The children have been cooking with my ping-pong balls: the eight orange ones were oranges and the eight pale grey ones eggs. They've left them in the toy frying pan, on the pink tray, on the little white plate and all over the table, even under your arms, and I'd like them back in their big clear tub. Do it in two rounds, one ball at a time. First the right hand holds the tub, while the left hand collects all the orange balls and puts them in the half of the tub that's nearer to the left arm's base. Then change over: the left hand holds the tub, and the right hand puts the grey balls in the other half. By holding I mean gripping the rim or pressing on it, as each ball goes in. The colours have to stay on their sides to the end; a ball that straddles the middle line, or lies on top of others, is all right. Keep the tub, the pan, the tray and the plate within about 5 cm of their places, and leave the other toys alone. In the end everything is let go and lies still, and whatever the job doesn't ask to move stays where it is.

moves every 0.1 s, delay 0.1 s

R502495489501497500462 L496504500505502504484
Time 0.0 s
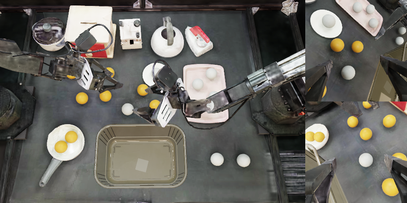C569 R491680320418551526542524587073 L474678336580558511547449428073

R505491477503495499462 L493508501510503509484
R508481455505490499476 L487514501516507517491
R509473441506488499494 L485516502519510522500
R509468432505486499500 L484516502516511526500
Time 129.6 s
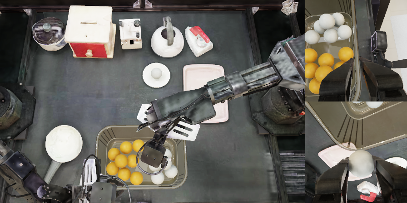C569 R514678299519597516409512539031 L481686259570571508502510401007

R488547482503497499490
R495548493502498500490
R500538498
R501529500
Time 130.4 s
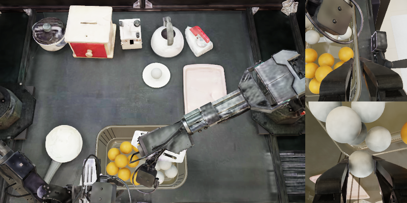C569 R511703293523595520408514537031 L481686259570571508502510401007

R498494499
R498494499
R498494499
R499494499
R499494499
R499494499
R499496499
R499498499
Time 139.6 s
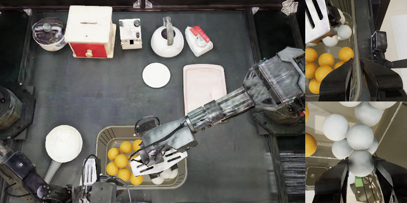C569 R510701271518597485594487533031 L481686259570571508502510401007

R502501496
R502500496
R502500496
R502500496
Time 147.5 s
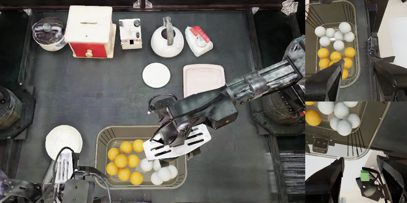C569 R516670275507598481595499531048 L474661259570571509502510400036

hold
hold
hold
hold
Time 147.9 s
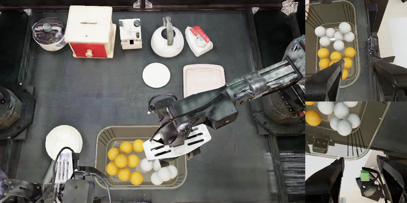C569 R516670275507598481595499531048 L474661259570571509502510400036

hold
hold
hold
hold
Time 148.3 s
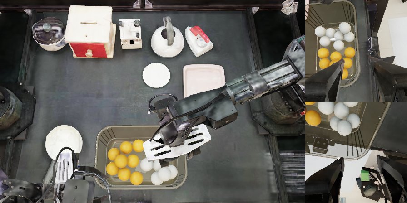C569 R516670275507598481595499531048 L474661259570571509502510400036

done
